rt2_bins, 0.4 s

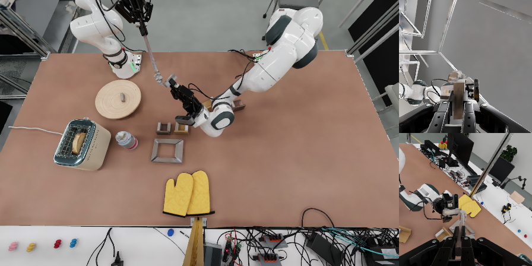R 302 -172 543, 74 28 -62, 59 -72 38, 8. L 410 -94 406, -34 -58 75, 38 64 67, 17. Camera 828 28 931, -35 -1 -94, 0 100 -1

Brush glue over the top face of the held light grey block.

0 127 129 127 127 128 129 255 128 128 128 128 128 128 255
